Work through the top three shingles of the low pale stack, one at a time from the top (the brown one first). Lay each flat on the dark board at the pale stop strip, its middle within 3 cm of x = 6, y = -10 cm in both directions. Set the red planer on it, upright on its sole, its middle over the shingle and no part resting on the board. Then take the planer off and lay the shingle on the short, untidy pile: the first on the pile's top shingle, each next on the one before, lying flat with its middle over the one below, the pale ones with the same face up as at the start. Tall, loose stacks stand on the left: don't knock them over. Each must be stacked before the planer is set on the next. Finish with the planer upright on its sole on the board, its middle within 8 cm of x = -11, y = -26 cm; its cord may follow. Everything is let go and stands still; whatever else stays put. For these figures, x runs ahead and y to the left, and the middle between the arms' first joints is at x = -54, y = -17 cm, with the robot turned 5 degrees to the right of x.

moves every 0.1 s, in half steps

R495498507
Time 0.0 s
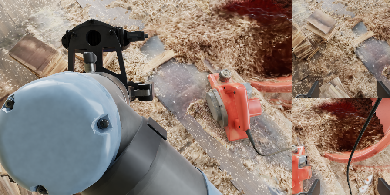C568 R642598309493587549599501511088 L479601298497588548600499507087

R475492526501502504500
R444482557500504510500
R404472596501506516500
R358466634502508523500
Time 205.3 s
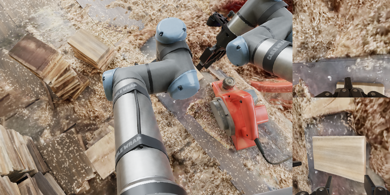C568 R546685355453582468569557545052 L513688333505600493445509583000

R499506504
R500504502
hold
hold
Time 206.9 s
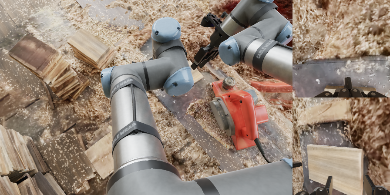C568 R543691359452582468568557546052 L511693337505600492445509583000

R491532502 L498530508
R494528501 L499528506
R496520499 L500522502
R498514498 L500516500
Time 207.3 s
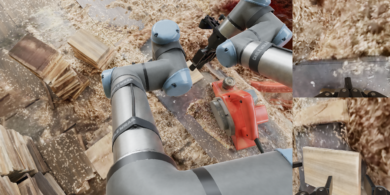C568 R542694360452582469568557546052 L510696338505600493445509583000

R496508497 L500508500
R497504495 L502504500
R495502495 L504502501
R493502493 L506500503
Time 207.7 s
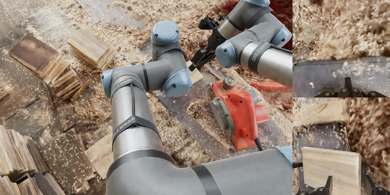C568 R542694359452582469568557546052 L510697338505600493445509583000

R491502492 L507500503
R490502490 L509498506
R488502490 L513498509
R488502488 L514498511
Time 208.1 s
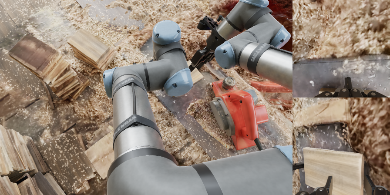C568 R540694359452582469568557546052 L511697339505600492445509583000

R490502490 L513498509
R494502491 L509498508
R494502491 L507498505
R494502491 L507498505
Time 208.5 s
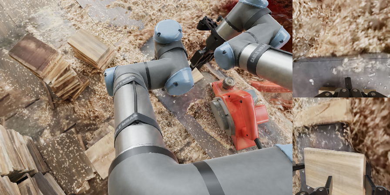C568 R540694359452582469568557546053 L512697339504600492444509583000

R494496491 L507492505
R496492491 L507488505
R496480491 L507476505
R495468493 L507464505
R493466493 L507462505
R493458495 L507456505
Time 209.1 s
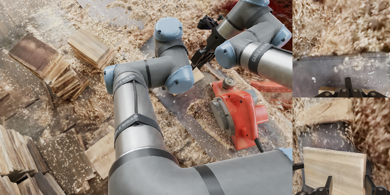C568 R540692358453582469569557545053 L512695339504600492444509583000

R493454495 L507454505
R493452495 L505452505
R493462495 L505460505
R491472494 L505470505
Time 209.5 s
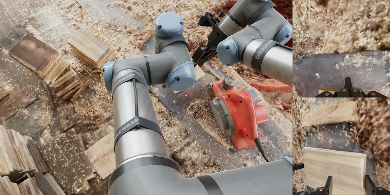C568 R541688358453582469569557545053 L512691339504600492444509583000

R491480496 L505480505
R491488496 L505486505
R491490494 L505490505
R493492495 L505492505
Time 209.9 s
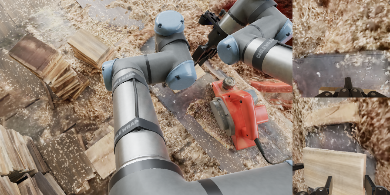C568 R540686358453582469569557545053 L512689339504600492444509583000

R493492495 L505492505
R493492495 L505492505
R493494495 L505492505
R493494495 L505494505
R493494495 L505494505
R493494495 L505494505
R493494495 L505494507
R493494495 L505494507
R493494495 L505494507
R486488487 L500486498
R480482478498496502500 L494480489
R475476469 L487474481
R471472462498494502500 L483472472
R472474464498494502500 L486474477
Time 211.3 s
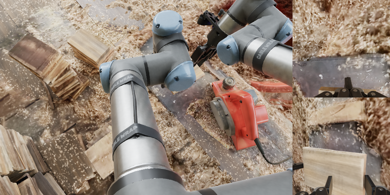C568 R539684356453582468568557546053 L510687337504600492445509583000

R472474464498494502500 L484474475
R473474462498494502500 L484474475
R471472460497492504500 L483472472500500500500
R469470459497492504500 L481472470
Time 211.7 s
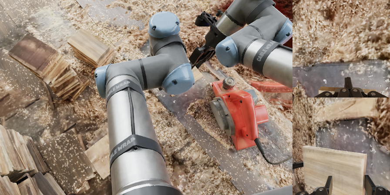C568 R537682353454582467567557547053 L508684334504600492445509583000

R472474464497492504500 L484474475
R471472462497492504500 L483474472
R471472462498492502500 L483474472
R469470459498492502500 L481472470
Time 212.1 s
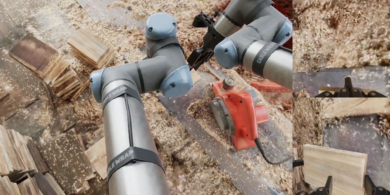C568 R534679349454581465565558549053 L505681330504600491444509583000

R469470459498492502500 L481472470500500500500
R472472464500494502500 L484474475
R473472462500494502500 L485474473
R473472462499494504500 L483474472
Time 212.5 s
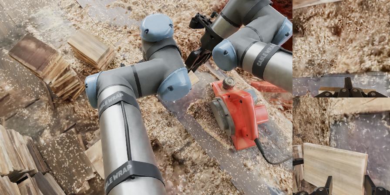C568 R531676346455581464564558550053 L503679327503600491444509582000

R471470460497494504500 L481472470
R469470459497494504500 L482472468500498500500
R472474464498494502500 L485474473
R472472464 L485474473
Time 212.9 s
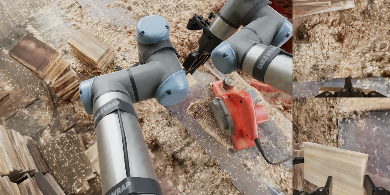C568 R529674342455581462563559551053 L500676323503600491444510582000

R473472462 L483474472
R471470462498496502500 L483472472
R469470459 L481472470
R472472464 L484474475
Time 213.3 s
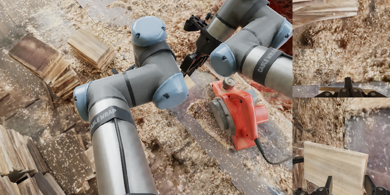C568 R526671339455581461562559552053 L497673319503599490443510582000

R472472464 L484474475
R472472464498496502500 L485474473
R471470462 L483472472500498500500
R469468459 L481470470
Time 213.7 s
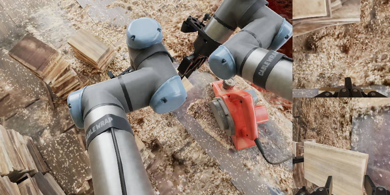C568 R523668335456581461561559552053 L495670316503599490443510582000

R472472464 L484474475
R472470464 L485474473
R472470464 L485474473
R471468462500500502500 L483472470
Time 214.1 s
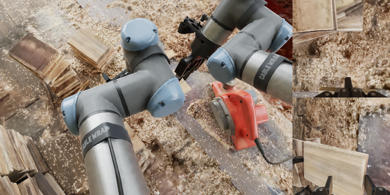C568 R521666332456581460561559552053 L493667313502599490443510581000

R469468461 L483470470500498498500
R472470466 L484474475
R472470466500502502500 L484472475
R470470466500504502500 L485472473503498496500
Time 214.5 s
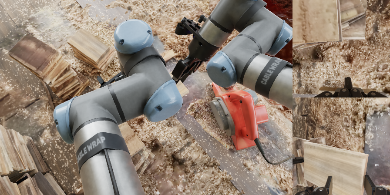C568 R518662329455581461561559552053 L490664309503599490442510581000

R468468465500506502500 L485470471
R468466463500506500500 L485470471
R471470468 L488474475503498496500
R472472466500504500500 L486474475
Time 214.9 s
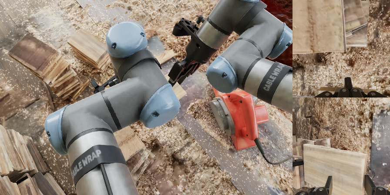C568 R515659325455581462563559550053 L487661305503599490441510580000

R470472466500504500500 L487476473
R468472463 L485474471500496498500
R467472461498504500500 L484474468
R472476466 L487478473
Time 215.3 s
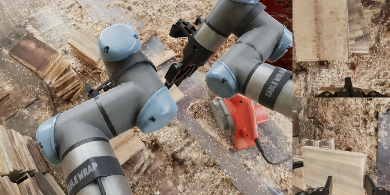C568 R512657322454581463564559549053 L485658302504599490440510580000

R470476464498504502500 L485480473
R469478461 L483480470
R467478459 L480480468
R466478457 L478480465
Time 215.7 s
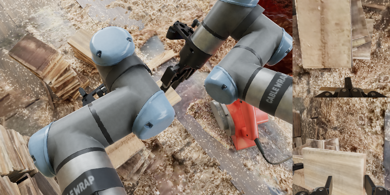C568 R510655319454581464565559548053 L483656299504599490440510579000

R469480461 L483484472
R469480461 L483484470502498498500
R469482461500500502500 L481486470
R467482459 L480486468
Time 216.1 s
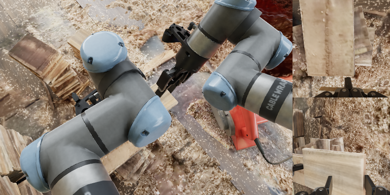C568 R506653315453581464565559547053 L479654294504599490440510579000

R466482457 L478486465500498500500
R469482461 L481488470
R469484461 L481488470
R469484459 L482490468
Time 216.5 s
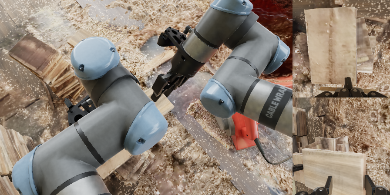C568 R503652311453581464565559547053 L476652290503599490439510579000

R467484457 L480490466
R466484455 L479490463
R469486461 L481492470500498500500
R469486459 L482492468
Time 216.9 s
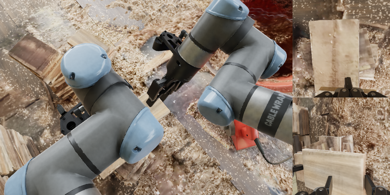C568 R500650307453581464565559547053 L473651286503599490439510578000

R467486459 L480492468
R467486457 L478492465
R466486455498498502500 L476492465498500500500
R469488459 L481494470
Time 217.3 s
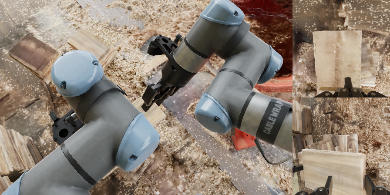C568 R497650303453581464565559547053 L470650282503599489438510578000

R469488459 L481494470
R469490459 L480494468
R466488457497496504500 L478494465500500500500
R466488455 L477494463
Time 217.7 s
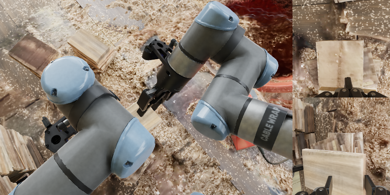C568 R493649299453580463565560547053 L467650278502599489438510578000

R469490459 L482496468
R469490457 L480496468500500500500
R469492457 L480498468498498502500
R468492455 L478498465
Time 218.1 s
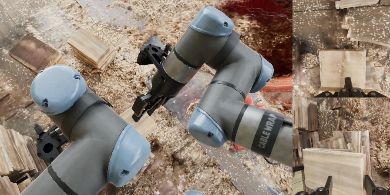C568 R490649295453580462564560547053 L464649274502599488438510578000

R466492455 L476498465
R469492459500496502500 L481498470
R469494459 L481500470
R469496457 L480500468
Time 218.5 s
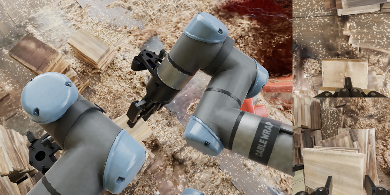C568 R487648291453580462564560548053 L460649270501599487437510577000

R466498457497496504500 L478502465
R464498454 L477504463500500500500
R469500459 L481504470
R474510465 L486514475
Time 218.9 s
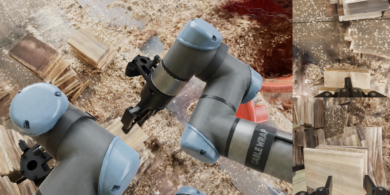C568 R483648287453579461563561548053 L457649266501599487437511577000

R479520470 L489524482
R483530474 L493534484
R484536477 L494540489
R487534481 L498538491
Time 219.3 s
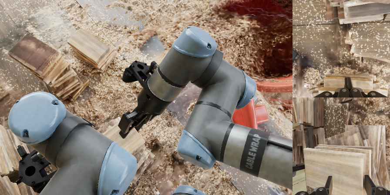C568 R482651285453579461563561548053 L456652264500599487437510577000

R491530484 L501534496
R492524486 L504528499
R494520489 L504524501
R496514489 L506518501
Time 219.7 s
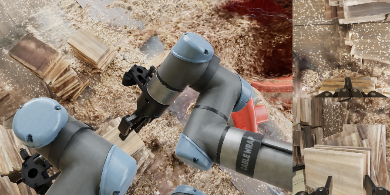C568 R481655285453579461563562548053 L455656263500599487437510577000

R496508491 L506512501
R499506494 L502508498
R503506496 L499504496
R506506501 L493502493
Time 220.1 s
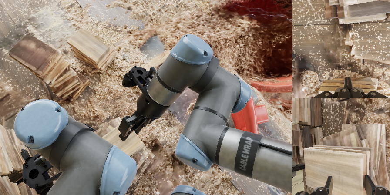C568 R481656284453579461563562548053 L455657262500599487437511577000

R511504504 L490500490
R515494509 L488488490
R518482512 L486476487
R515480509 L488474490
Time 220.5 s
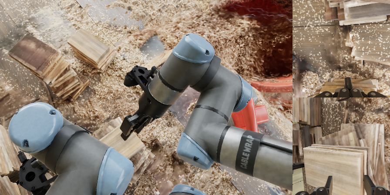C568 R483656285453578460562562548052 L454656261501599487437511577000

R511468506 L491466492
R507460505 L493462495
R506454503 L496456497
R504452503 L496456497
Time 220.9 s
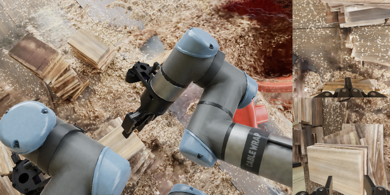C568 R484652286453579460562562548052 L453652261501599487437511577000

R507452503500500500516 L498458500500500502538
R509450506500500500516 L498462500500500502538
R511450508500500500516 L500466500500500502538
R511452508500500500516 L500470500500500502538
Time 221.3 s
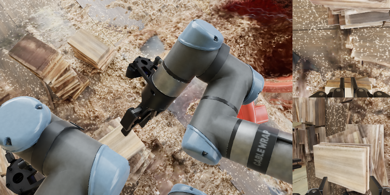C568 R484648286453579460562562548067 L453648261501599487437511577013

R511460508500500500521 L500476500500500500540
R509466508500498500520 L500482500500500500540
R509474506502498500520 L500486500500500500540
R507478505502500502519 L500490500500500500540
